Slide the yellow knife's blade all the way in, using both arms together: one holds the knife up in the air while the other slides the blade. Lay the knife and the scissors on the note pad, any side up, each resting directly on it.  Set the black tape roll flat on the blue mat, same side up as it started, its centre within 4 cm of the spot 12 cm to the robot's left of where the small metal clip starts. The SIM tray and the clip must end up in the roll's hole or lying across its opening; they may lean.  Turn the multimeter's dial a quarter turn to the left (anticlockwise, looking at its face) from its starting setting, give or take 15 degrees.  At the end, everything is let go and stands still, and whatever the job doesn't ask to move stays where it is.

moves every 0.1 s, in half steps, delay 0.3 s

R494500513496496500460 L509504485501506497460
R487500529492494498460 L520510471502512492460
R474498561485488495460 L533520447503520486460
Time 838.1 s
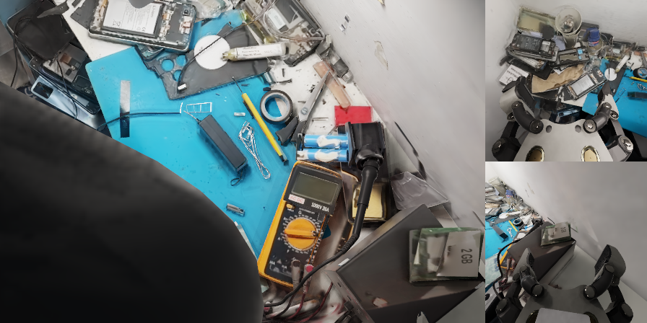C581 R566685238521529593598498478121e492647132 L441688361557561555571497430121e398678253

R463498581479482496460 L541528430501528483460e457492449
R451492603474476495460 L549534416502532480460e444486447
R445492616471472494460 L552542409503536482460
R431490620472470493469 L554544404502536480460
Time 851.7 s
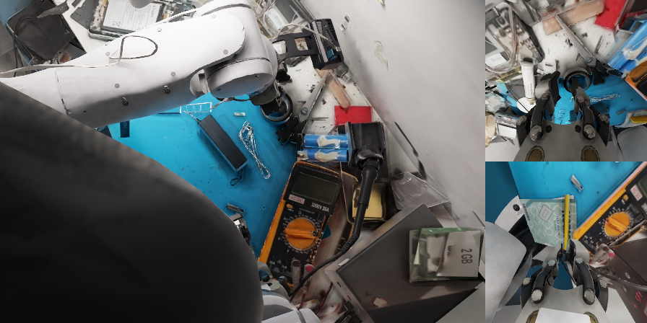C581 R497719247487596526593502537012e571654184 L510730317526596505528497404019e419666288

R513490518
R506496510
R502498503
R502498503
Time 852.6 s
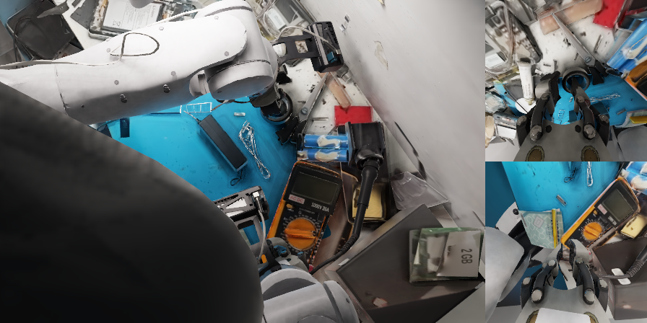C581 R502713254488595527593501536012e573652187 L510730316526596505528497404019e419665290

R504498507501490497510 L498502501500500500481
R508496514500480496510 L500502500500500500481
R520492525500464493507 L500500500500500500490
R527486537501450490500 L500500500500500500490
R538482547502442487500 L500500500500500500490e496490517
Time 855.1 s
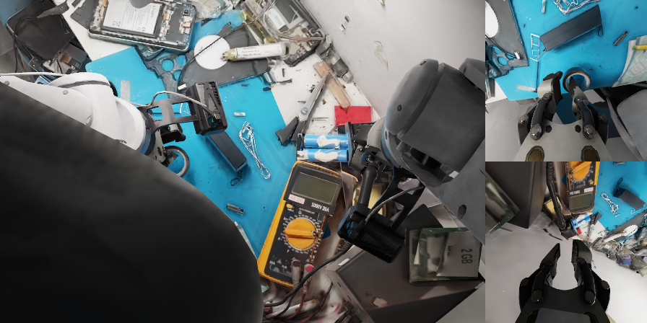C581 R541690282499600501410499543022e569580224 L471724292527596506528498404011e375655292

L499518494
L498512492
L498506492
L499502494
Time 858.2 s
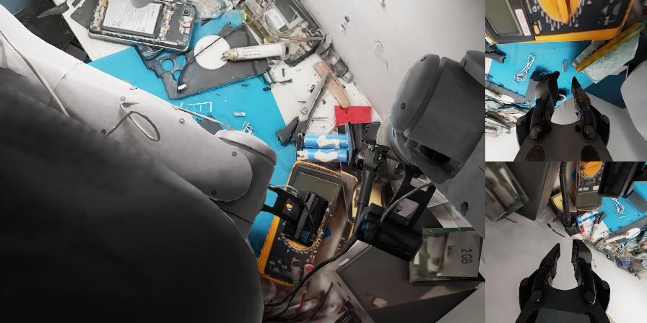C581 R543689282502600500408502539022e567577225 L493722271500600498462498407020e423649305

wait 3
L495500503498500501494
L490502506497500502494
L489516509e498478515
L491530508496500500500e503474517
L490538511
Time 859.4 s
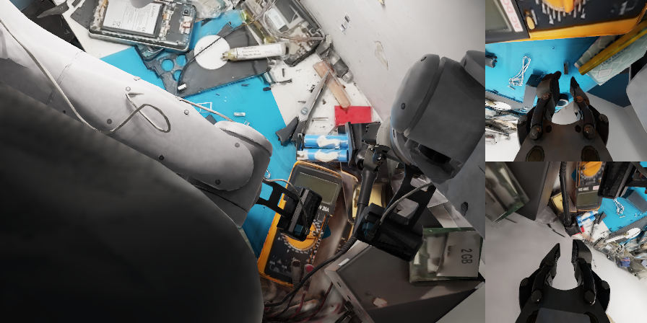C581 R543689282502600500408502539022e567577225 L491728273499600495461495408015e423645308

L499512506
L501506502
hold
hold
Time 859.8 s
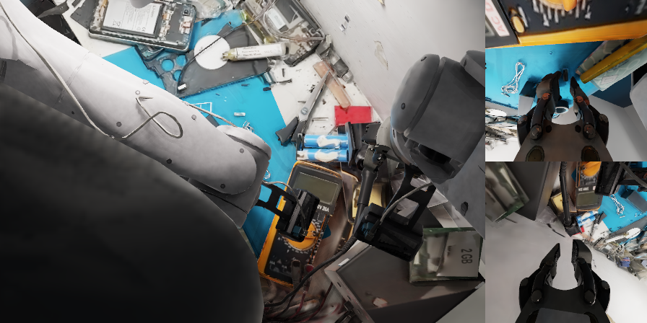C581 R543689282502600500408502539022e567577225 L491733273498600494461494408015e425643308

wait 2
L499502498501500502485
L499502498501500502485
L499500498500500500493
L499500498500500500493
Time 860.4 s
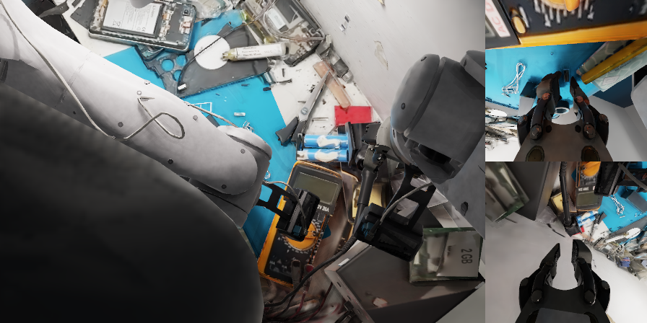C581 R543689282502600500408502539022e567577225 L491733273498600495461495408011e426643308

L497500499500500500493
L499490498
L499478498
L501456502
L501438506e503452524
L483446518e487444532
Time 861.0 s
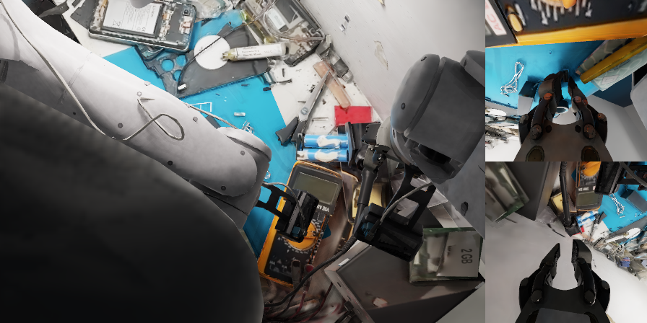C581 R543689282502600500408502539022e567577225 L491732272498600495461494408007e426642309

L462462533
L434484545
L422494553
L424498552e423462519
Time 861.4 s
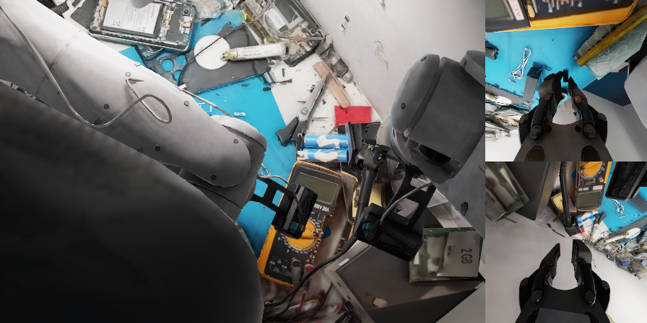C581 R543689282502600500408502539022e567577225 L488723274498600495461494408007e423635313

L435498543e433464513
L453508531
L467520523
L483522510
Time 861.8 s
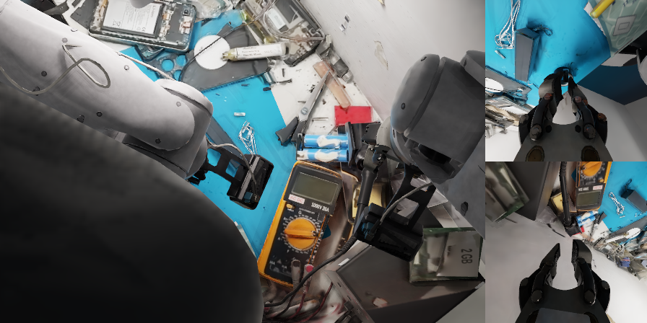C581 R543689282502600500408502539022e567577225 L473722284498600495461494408007e409629317

L491522505
L498518501
L500514500
L502508499
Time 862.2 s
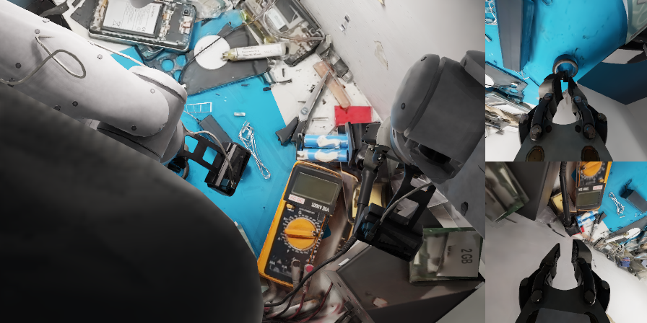C581 R543689282502600500408502539022e567577225 L467725288498600495461495408007e402628318

hold
hold
hold
hold
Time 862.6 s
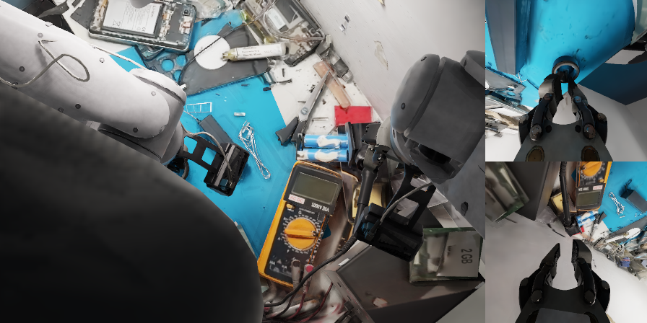C581 R543689282502600500408502539022e567577225 L467728288498600495461495408007e402629317

hold
hold
L502498499500500500514
L500498500500500500505
L500500500
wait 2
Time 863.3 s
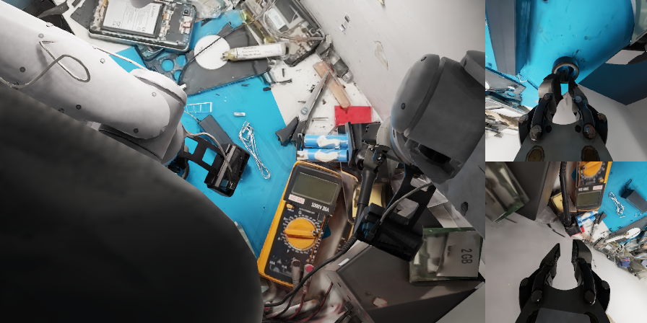C581 R543689282502600500408502539022e567577225 L467728288498600495461495408012e403629317

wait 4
R488508512 L500488500
R477516524500504500500 L500476500
R452532544500506500500 L504458510500492500500
R435542559500508500500 L502444518502484499500
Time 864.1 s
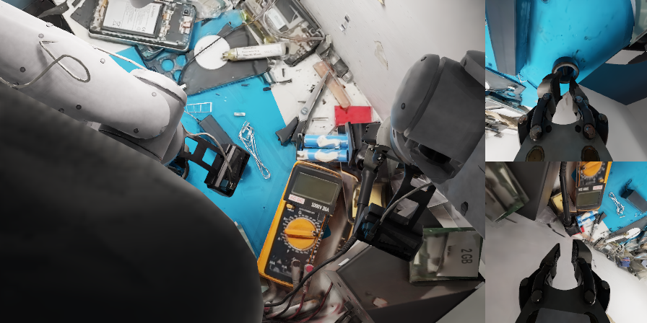C581 R543689282502600500408502539022e566578226 L467728288498600495461494408012e402629317

R417556572498508501500 L505454542503468498500
R410564579498510501500 L503470559502456499500
R427580573500510500500e429568583 L501490586503444501500
R450594564501508502500e432572570 L500500603504436500500
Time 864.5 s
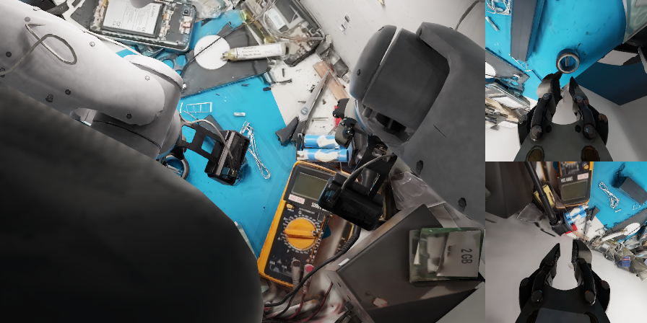C581 R534695292503600500411502545022e561584236 L467719290498600495470495405012e400626318

R484590543499508498500 L498504593504442500500
R500582526497508499500 L499504575503454498500
R504560514 L501504551502468499500
R501542506 L499502536500478500500
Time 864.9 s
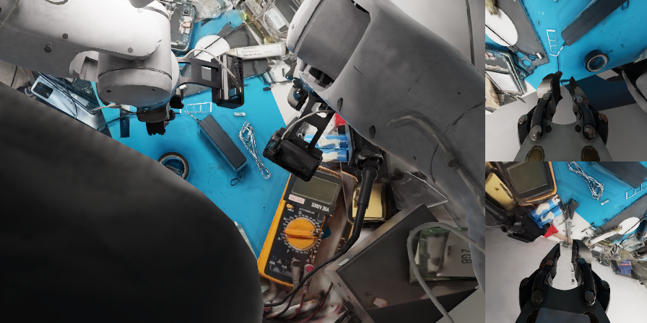C581 R522711307502600501414501551022e550597251 L467717307500600497510497401012e395624318

R499520503 L501500516500490500500
R499508498 L501500506e504490502
Le504490502
hold
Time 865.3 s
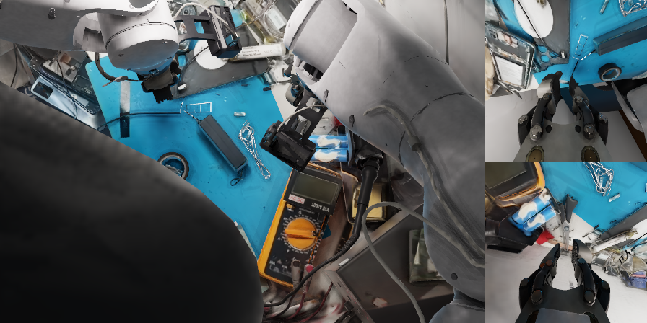C581 R523721310502600500415502553022e546606255 L467718317501600498531498405012e394624317

hold
hold
R500512500
R500520500
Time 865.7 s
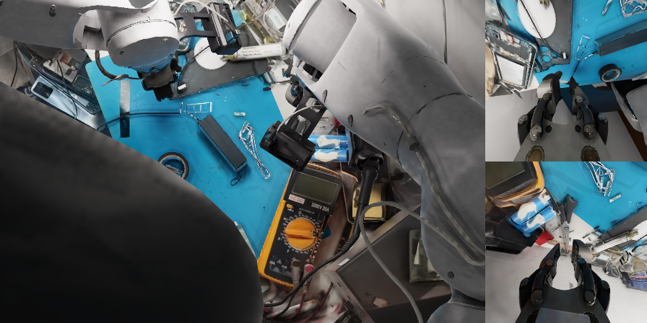C581 R523721310502600500415502553022e545607255 L467718317501600498532498405012e394624318

R500534500
R500544500500498500500
R500542500
R499534498
R499524498
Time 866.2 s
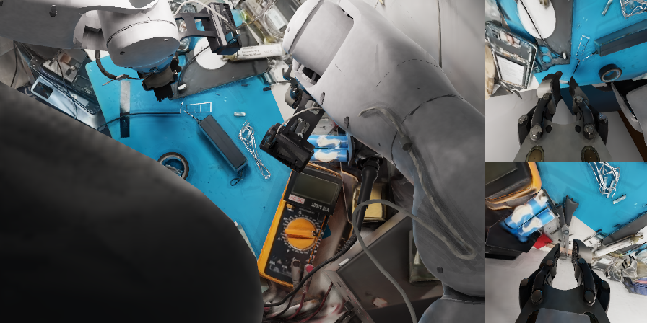C581 R523726310502600500415502553022e545610255 L468718317501600498532498405012e394624318

R499518498
R501510502e489500505
Re490496504
R504498502
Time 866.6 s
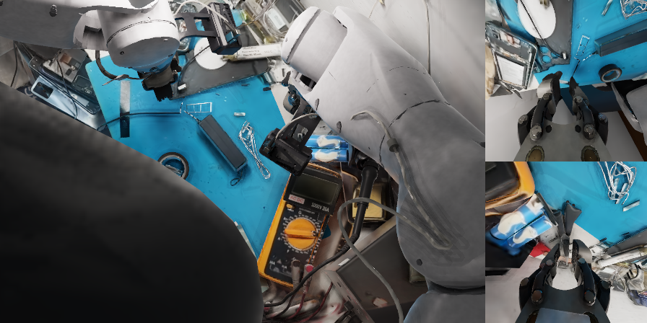C581 R522732310502600500415502553022e543615256 L468718317501600498532498405012e394623318

R503496505
R502496503
hold
hold
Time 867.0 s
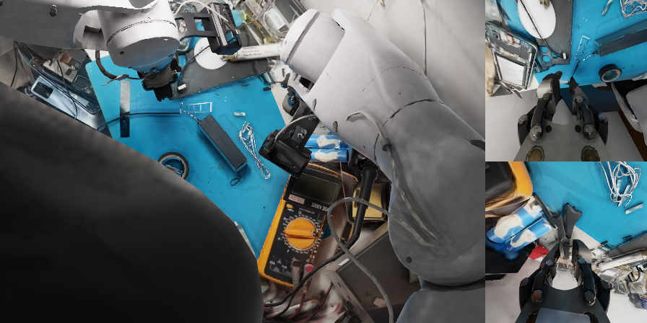C581 R522734310502600500415502553022e542615257 L468718317501600498532498405012e394623318

hold
hold
R500500500500500500478 L500500500500500500488
R500500500500500500478 L499500498500500500488
R500500500500500500486
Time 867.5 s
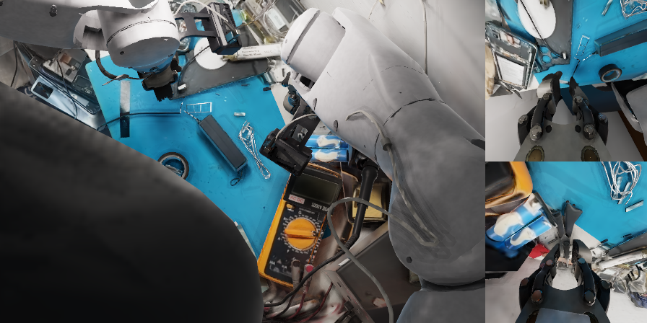C581 R523733310502600500415502553022e542615257 L468718317501600498532498405012e394623318

R500500500500500500486
R500500500500500500486
hold
hold
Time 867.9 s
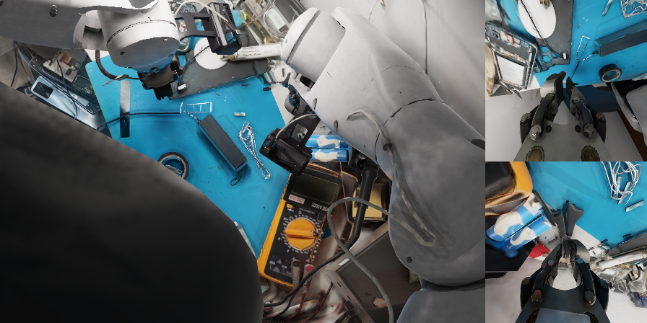C581 R523733310502600500415502553015e541615257 L467718317501600498532498405000e394623318

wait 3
R497500502
R490500504
R485500507
R480500510
R481500512
R482498513
R485486514
R487472513 Le505488504
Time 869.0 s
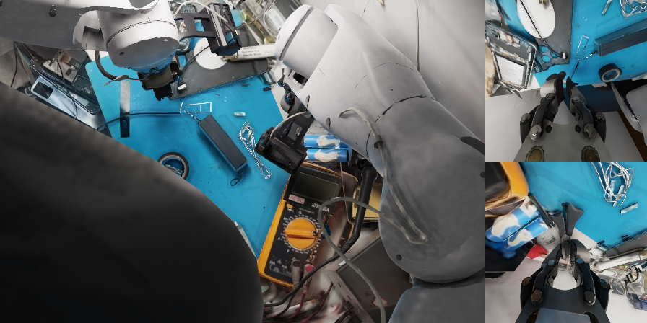C581 R521733310503600498415503553015e540616257 L467718317501600498532498405000e394623318

R491444515 Le505486504
R501430506
R494436487501494502490
R487446471501486502490
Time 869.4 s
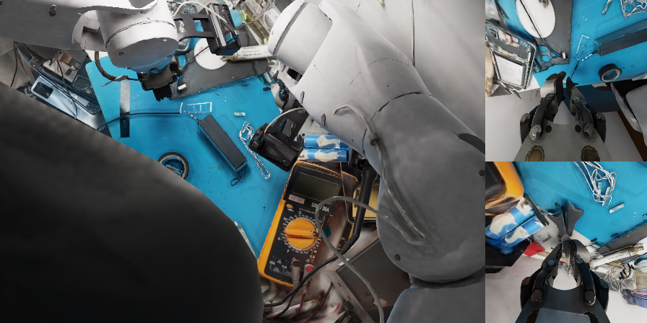C581 R519730311502600499415502552015e540613257 L467718317501600498532498405000e394623318

R470470439500476500490e510440487 L517506494
R460486419502468499490e509448488 L533510492
R452498396499460498490 L553518484
R447498391498458501490 L566522481
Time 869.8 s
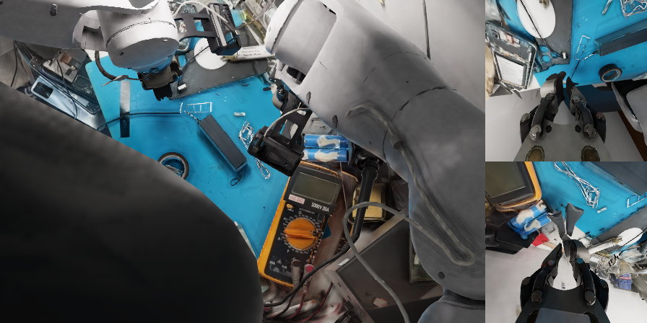C581 R516719307502600500411501546015e543603256 L468718317501600498532498405000e396623318

R444498389499458503490 L557518482
R445498391501458502490 L539512490
R444498389498458501490 L520506497
R442498390498456501490 L507502500
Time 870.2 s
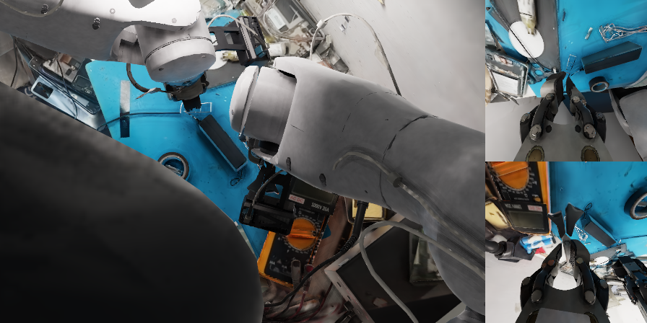C581 R507718287502600501402502520015e544594253 L478721313501600498531498405000e405625318

R446498397500460500490
R451498401500462500490
R461516425498472501490
R472536447498480501490
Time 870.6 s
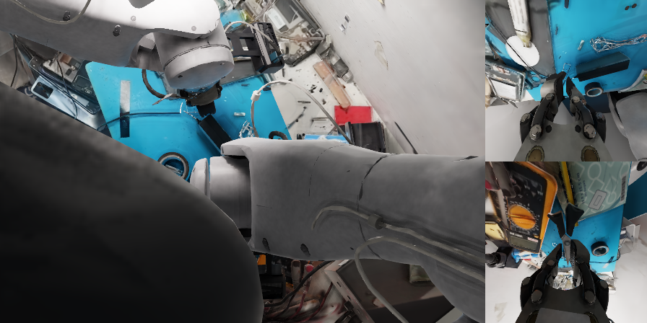C581 R497718266502600502400502490015e542591254 L482722312501600498531498405000e409627318

R485548472498490501490
R493550485
R498540497
R498532497
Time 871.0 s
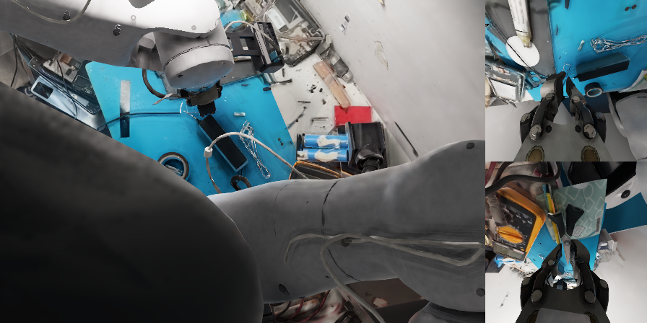C581 R490722253501600502404502473015e537595256 L482722312501600498532498405000e409627318

R496524498
R496518498
R496510498
R497504499 Le504490502
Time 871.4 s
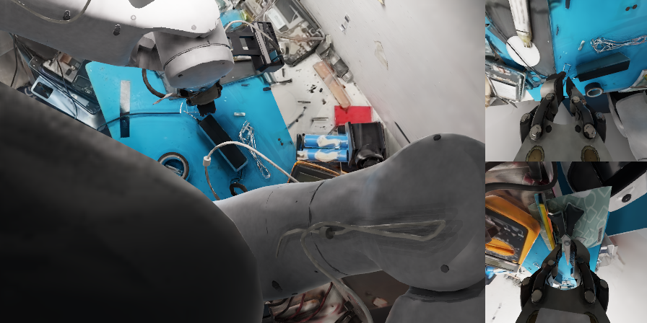C581 R490729252501600501404502472015e535601258 L482722312501600498532498405000e410627318

Le504490502
hold
hold
hold
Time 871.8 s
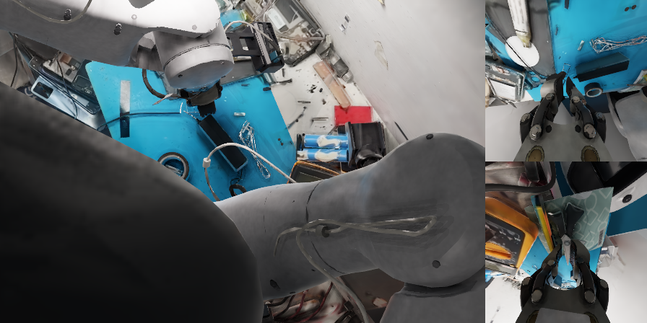C581 R490731252501600501404502472015e535602259 L482722312501600498532498405000e410626318

hold
hold
R500500500500500500514 L500508500
L500518500
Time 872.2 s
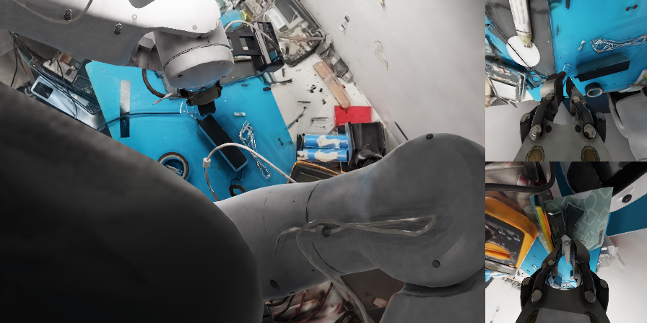C581 R490731252501600501404501472015e535603259 L482722312501600498532498405000e410626318

L499534498
R500500500500500500491 L498544497
R500490500500500500489 L498540497
R500478500500500500493 L498534497
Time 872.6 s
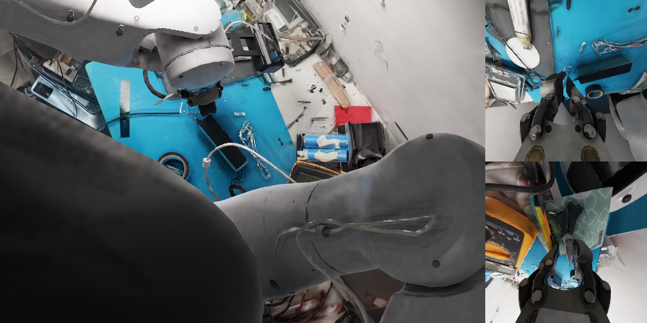C581 R490731252501600501404501472026e535602259 L482725313501600498532498405000e411627318

R504458502499514498500 L499524498
R509446504501528497500 L498518497
R515446509501550497500 L499510498
R520452509498566497500 L499504498
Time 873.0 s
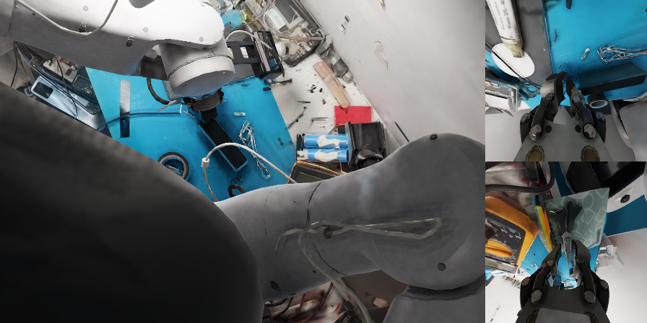C581 R490728252501600501404501474017e536601258 L482732312501600498532498405000e412630317

R526464512497572499500e549488472 L502502499
R531474509497574499500e535478476 L504502500
R548480517499574494500 L510502501
R548486517497574495500 L517502501
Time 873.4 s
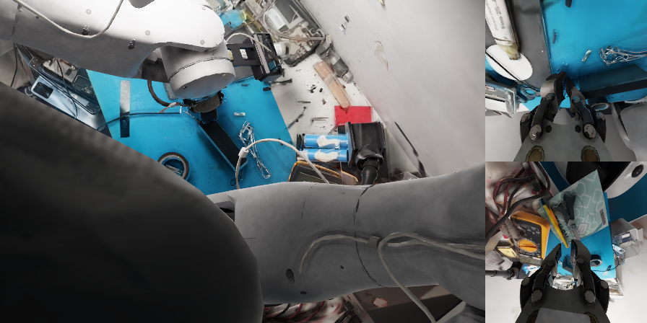C581 R493719252504600498401504512017e546599253 L482733312501600498532498405000e413631316

R550488521498574497500 L522502498
R554490519498574497500 L523502495
R555492518497576495500 L519502493
R554492519499576494500 L515502491
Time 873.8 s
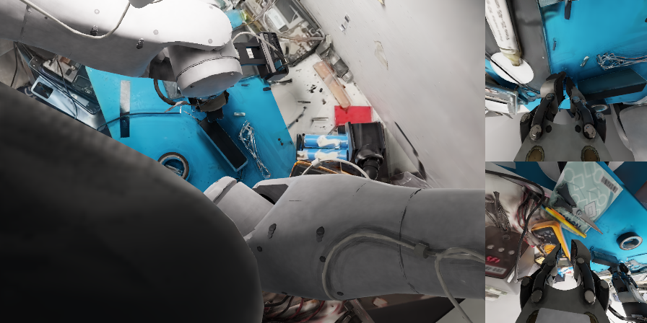C581 R500715254505600493422508562017e553596248 L485733313501600498532498405000e415631316

R552492520500572496500 L508502490e504512495
R550492516498568497500 L505502492e500512496
R543498513498556497500 L501496494
R536502513498544497500e528514476 L500490496
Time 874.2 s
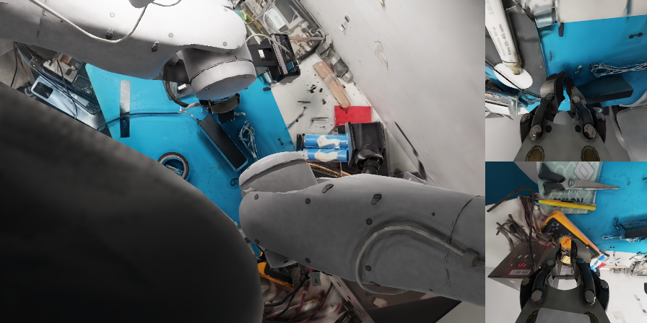C581 R509714257503599488466512593017e560594243 L489733312501600499532498405000e418632315

R521510508499528498500e521520485 L498478497
R508516505500516500500 L499466498
R502510499 L496464498
R502504499 L495468496
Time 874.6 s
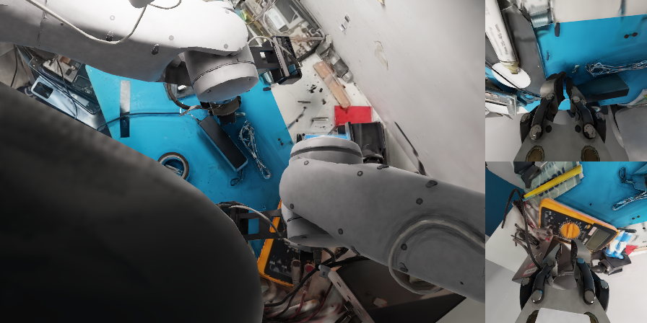C581 R517714260501599486503514599017e565594238 L489732311501600498532498405000e418633315

L495478496
L496486498
L496492498
L499496498
